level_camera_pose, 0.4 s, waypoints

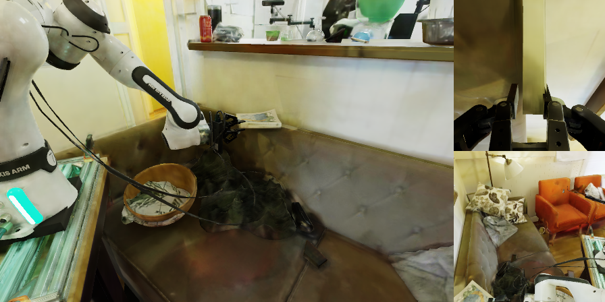R 57 380 917, 88 3 48, 2 -100 3, 28. Camera 687, -1 49 87, 100 3 0
R514595479588503548502400503028

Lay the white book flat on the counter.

R516589478588500548500400500000
